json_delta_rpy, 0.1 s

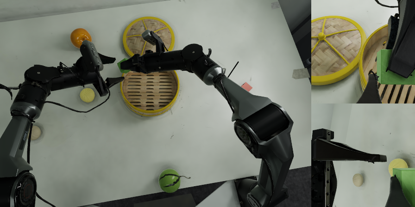R 461 49 150, 22 89 -39, 21 -44 -87, 29. L 443 84 170, 28 -79 -55, -96 -28 -8, 63. Camera 156 6 748, 26 -5 -96, -16 -99 0

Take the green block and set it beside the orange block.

{"right": {"grip": 0.00}, "left": {"position": {"x": -4.8, "y": 13.2, "z": 9.2}, "rotation": {"roll": -0.2, "pitch": 0.0, "yaw": 1.7}, "grip": 0.64}}
